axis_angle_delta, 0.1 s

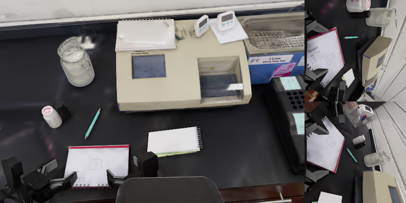R 283 129 72, 66 63 -40, 56 -77 -30, 88. L 276 298 66, 71 -57 -41, -49 -82 30, 89. Camera 5 7 859, 54 3 -84, 2 -100 -3

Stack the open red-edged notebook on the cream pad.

right position: -0.2 0.2 -0.5; rotation: 0.96 0.19 -0.22 0.2; gripper: 8.8
left position: -0.2 0.1 -0.1; rotation: -0.76 -0.65 0.05 1.0; gripper: 9.0
